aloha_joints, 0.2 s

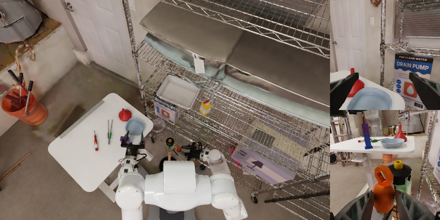R joints -108 -64 84 -100 10 0 59, 311 -43 -10, 30 91 -27, 94 -34 -8, 30. L joints 135 -91 -104 -133 -11 1 -16, 365 245 155, 100 -9 -3, -9 -100 2, 88. Camera -100 42 1297, 49 1 -87, 1 -100 -1
[2.356, -1.590, -1.808, -2.323, -0.195, 0.011, -0.272, 1.00, -1.883, -1.119, 1.462, -1.748, 0.166, -0.001, 1.034, 0.34]

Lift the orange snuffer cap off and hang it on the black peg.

[2.356, -1.590, -1.808, -2.323, -0.195, 0.011, -0.272, 1.00, -1.866, -1.103, 1.453, -1.614, 0.193, -0.118, 1.111, 0.00]
